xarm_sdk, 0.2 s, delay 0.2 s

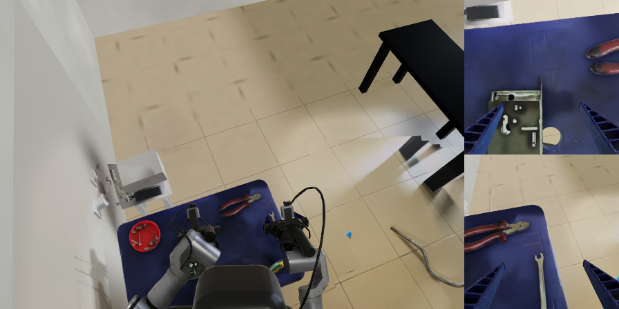R 434 -213 115, 78 13 -61, 14 -99 -2, 103. L 393 110 69, 49 9 -87, 21 -98 1, 103. Camera 50 -15 1295, 49 -1 -87, -3 -100 0
right.set_servo_cartesian([434.4, -213.2, 115.1, -178.2, -52.6, 6.8])
right.set_gripper_position(850)
left.set_servo_cartesian([393.5, 109.8, 69.2, 179.3, -29.8, 12.5])
left.set_gripper_position(850)

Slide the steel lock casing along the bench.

left.set_servo_cartesian([399.8, 111.7, 60.7, 179.9, -30.2, 11.8])
